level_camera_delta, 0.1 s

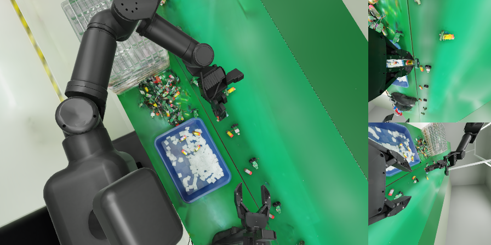R 266 861 -169, 9 39 91, 99 6 -12, 84. L 157 950 105, 26 85 -46, 53 -52 -67, 21. Camera 1047, 0 100 8, 100 0 0

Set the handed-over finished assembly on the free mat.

R489516556509470497501 L521484457475508483479
